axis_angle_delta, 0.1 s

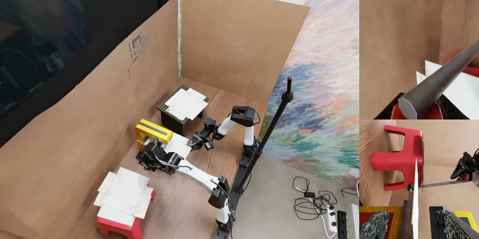R 341 -46 184, 28 96 0, 0 0 100, 53. L 513 218 330, 76 -2 -65, -65 1 -76, 29. Camera 106 617 1367, 26 -55 -79, -90 -43 0

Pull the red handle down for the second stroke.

right position: -0.8 -2.5 -0.1; rotation: -0.02 0.05 -1.00 1.6; gripper: 5.4
left position: -2.6 0.1 -0.4; rotation: -0.07 -1.00 0.00 2.2; gripper: 2.8
